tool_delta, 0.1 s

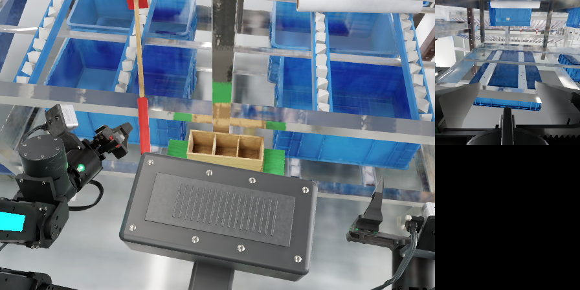R 274 582 193, 20 7 98, -98 4 20, 86. L -185 716 352, 38 46 80, -73 68 -5, 49. Camera 767, 0 91 42, 100 0 0

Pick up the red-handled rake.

L507507523502503494499
